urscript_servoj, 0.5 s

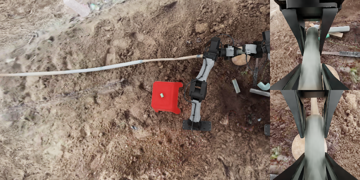R joints 10 136 122 -57 -41 -78, 498 -61 151, 12 69 -71, 98 2 19, 30. L joints -15 134 105 -22 58 59, 496 -12 158, 11 -91 -41, -98 -2 -20, 33. Camera 23 -21 1811, 12 40 -91, 6 -91 -40
servoj([0.1802, 2.3685, 2.1250, -0.9958, -0.7138, -1.3559]) # right
rq_move(176) # right
servoj([-0.2592, 2.3415, 1.8400, -0.3856, 1.0175, 1.0296]) # left
rq_move(169) # left

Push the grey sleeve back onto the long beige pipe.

servoj([0.1788, 2.3716, 2.1321, -0.9996, -0.7145, -1.3576]) # right
rq_move(255) # right
servoj([-0.2592, 2.3415, 1.8432, -0.3856, 1.0255, 1.0296]) # left
rq_move(114) # left
